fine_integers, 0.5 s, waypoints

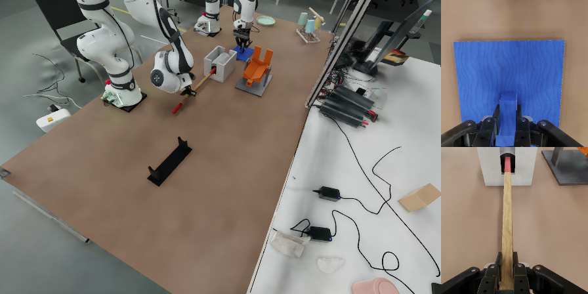R 321 -339 63, 4 71 -70, 100 -4 1, 17. L 372 339 32, 0 0 -100, -100 2 0, 23. Camera 854 -1140 861, -21 54 -82, 89 45 7
32089,-33906,6291,-17929,-17386,-7601,1679,37160,33902,3180,-22008,22406,-28,2313

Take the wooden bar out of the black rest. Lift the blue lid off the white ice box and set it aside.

32664,-31649,5459,-17937,-17372,-7397,41,37159,33892,3168,-22024,22411,-14,26
